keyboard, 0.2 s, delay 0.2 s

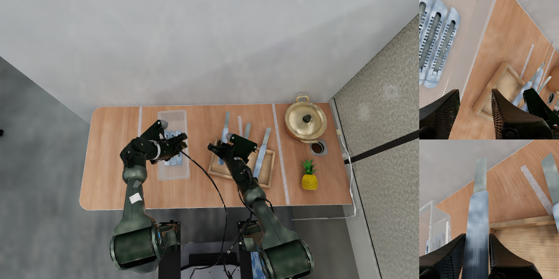R 50 829 261, -25 66 70, 84 51 -18, 23. L -110 796 237, 46 83 30, 73 -55 40, 36. Camera 931, 0 95 32, 100 0 0

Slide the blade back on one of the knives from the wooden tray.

R> a10 r11 s1 k4 j7 x23 L> d7 r6 w5 k1 q4 l7
